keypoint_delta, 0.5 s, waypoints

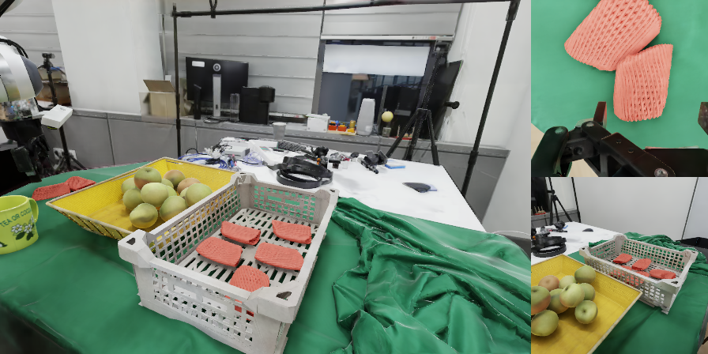R -615 275 689, 3 99 16, 38 13 -92, 86. Camera 357, 2 34 94, 100 -5 0

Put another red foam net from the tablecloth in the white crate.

R502543505492497507493502498
